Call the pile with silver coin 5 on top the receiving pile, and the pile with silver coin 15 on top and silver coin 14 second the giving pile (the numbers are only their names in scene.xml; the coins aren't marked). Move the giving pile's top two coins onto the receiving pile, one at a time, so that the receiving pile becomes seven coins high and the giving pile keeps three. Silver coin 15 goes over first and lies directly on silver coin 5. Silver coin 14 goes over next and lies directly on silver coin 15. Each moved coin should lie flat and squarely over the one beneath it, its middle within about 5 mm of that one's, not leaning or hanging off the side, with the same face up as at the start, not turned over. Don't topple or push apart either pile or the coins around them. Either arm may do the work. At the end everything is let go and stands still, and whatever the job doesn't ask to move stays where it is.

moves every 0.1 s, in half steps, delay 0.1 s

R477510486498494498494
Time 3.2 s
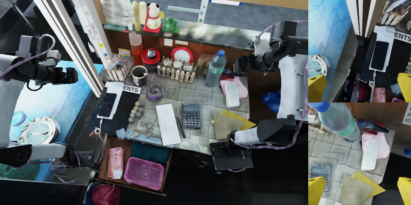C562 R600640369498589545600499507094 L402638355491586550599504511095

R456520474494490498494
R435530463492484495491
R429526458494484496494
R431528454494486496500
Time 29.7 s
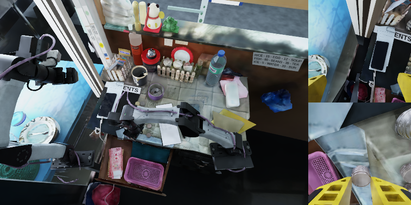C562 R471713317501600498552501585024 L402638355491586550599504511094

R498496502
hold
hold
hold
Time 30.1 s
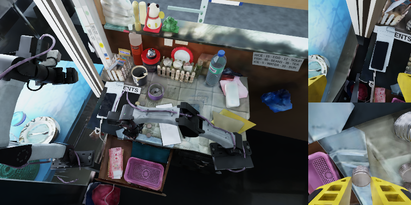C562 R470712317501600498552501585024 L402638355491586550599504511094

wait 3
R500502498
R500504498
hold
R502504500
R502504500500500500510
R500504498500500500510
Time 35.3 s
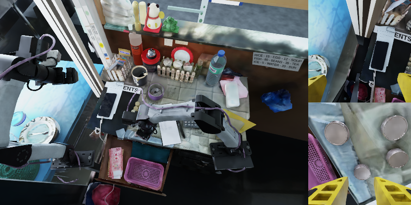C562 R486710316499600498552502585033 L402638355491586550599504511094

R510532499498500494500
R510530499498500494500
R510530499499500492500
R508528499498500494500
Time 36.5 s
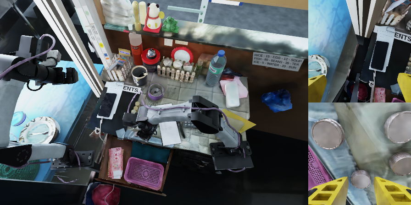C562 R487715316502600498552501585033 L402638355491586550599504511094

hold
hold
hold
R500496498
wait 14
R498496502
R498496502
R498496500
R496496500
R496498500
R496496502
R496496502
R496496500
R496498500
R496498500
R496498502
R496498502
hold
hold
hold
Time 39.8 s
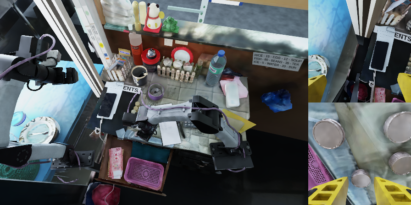C562 R487714316501600498552501585033 L402638355491586550599504511094

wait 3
R500502500500500500495
R500502500500500500495
R500502500500500500494
R500502500500500500494
R500502500500500500494
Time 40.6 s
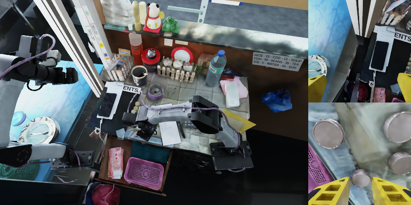C562 R487714316501600498552501585025 L402638355491586550599504511094

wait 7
R498494500502500502500
R498488500502500504500
R490472499
R484456501
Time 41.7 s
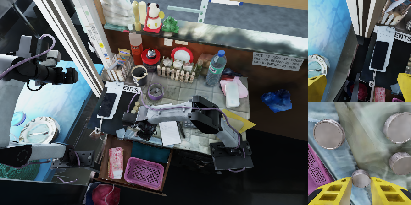C562 R487714316501600498552501585024 L402638355491586550599504511094

R468454499
R462462499500500500500
R470486496498500494500
R487512491497500486500
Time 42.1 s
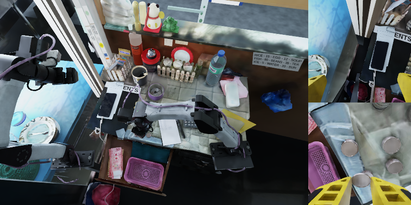C562 R478704318492600499552504585024 L402638355491586550599504511094

R501524488497500482500
R503524486497500482500
R499518488497500486500
R497518490499500490500
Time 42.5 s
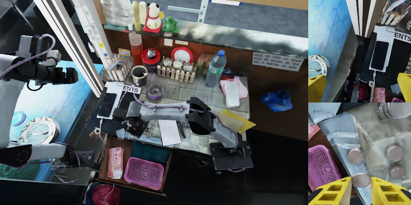C562 R475705317497600499552503585024 L402638355491586550599504511094

R499522490499502490500
R499524490499502490500
R499522492499500490500
R505520492499500490500
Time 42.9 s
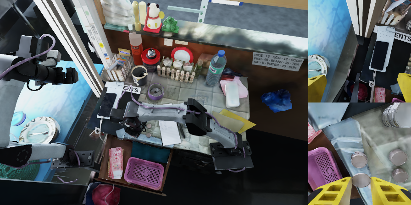C562 R473706317497600499552503585024 L402638355491586550599504511094

R511518493499500490500
R513518491499500492500
R509518493499500492500
R509518493499500492500
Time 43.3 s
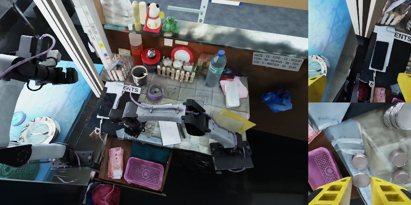C562 R473706317498600498552502585024 L402638355491586550599504511094

R509518493499500492500
R506512494
R502504498
hold
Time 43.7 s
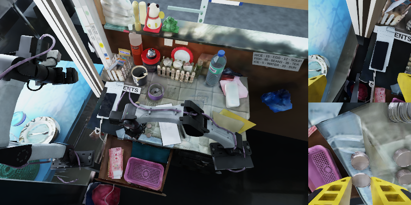C562 R474709316502600498552501585024 L402638355491586550599504511094

R498496502
hold
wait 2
R494502506
R487504511
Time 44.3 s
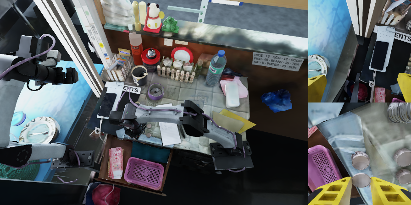C562 R474708316502600498552501585024 L402638355491586550599504511094

R485508511
R491514511
R495516512
R497512510
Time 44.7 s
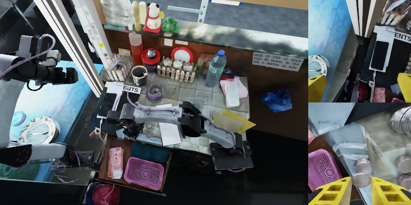C562 R471709316501600498552501585024 L402638355491586550599504511094

R497510510
R501510508
R503510508
R501512508
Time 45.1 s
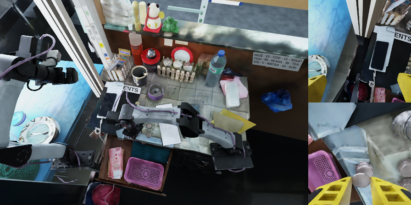C562 R470710316501600498552501585024 L402638355491586550599504511094

R501512508
R501512508
R501512508
R501510508
R501510508
R501510508
R501510508
R502508506
R502506502
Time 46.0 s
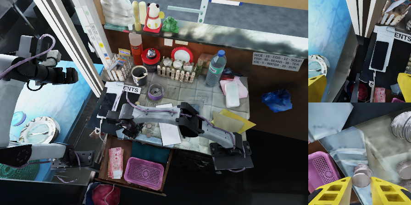C562 R470711317501600498552501585024 L402638355491586550599504511094

R502506500
R502504498
hold
hold
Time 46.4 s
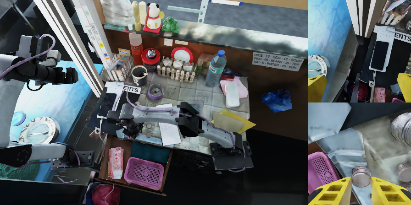C562 R471712318502600498552501585024 L402638355491586550599504511094

hold
hold
hold
R500498498500500500515
R500498500500500500515
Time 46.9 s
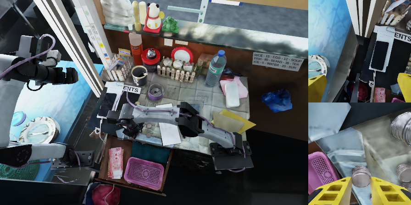C562 R471712318502600498552501585029 L402638355491586550599504511094

R500498500500500500510
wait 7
R498490500502500502500
R496482500502500504500
R500456500
R502430502500500500500
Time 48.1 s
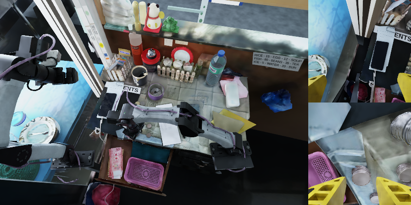C562 R471712318502600498552501585039 L402638355491586550599504511094

R500406502
R500398502
R518442497498500494500
R533484495497500486500
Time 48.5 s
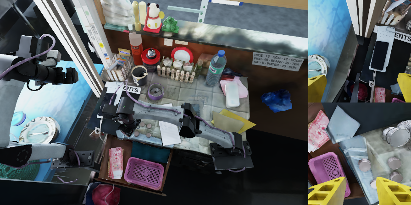C562 R466695318492600499552504585039 L402638355491586550599504511094

R539510493498500480500
R529512494497500484500
R518506495499500490500
R514500497499500492500
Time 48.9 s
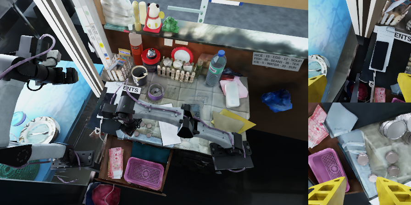C562 R469697318499600498552502585039 L402638355491586550599504511094

R512496497
R512496499
R512496499
R512496499
R512496497
R512498497
R512498499498500494500
R512498499498500494500
R512498497498500494500
R514500497498500494500
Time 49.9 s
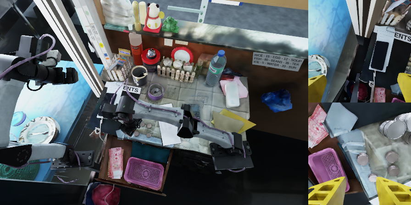C562 R469697318498600498552502585039 L402638355491586550599504511094

R514500497498500494500
R514500497499500492500
R514500497499500492500
R514500497499500492500
R514500497498500494500
R514500497498500494500
R514502497499500492500
R512498497498500494500
R512498497
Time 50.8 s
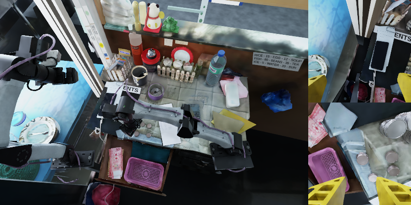C562 R469697318499600498552502585039 L402638355491586550599504511094

R512498499
R512498497
R512498497
R512498497
